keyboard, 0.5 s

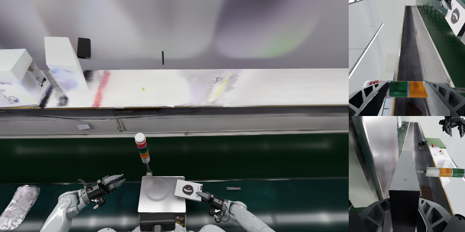R 148 1072 333, -90 4 43, -5 -100 0, 22. L -266 847 335, 87 0 50, 0 100 0, 48. Camera 1235, 0 74 67, 100 -1 0

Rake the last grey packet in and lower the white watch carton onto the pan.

R> a21 f13 s1 i1 q2 j1 x22
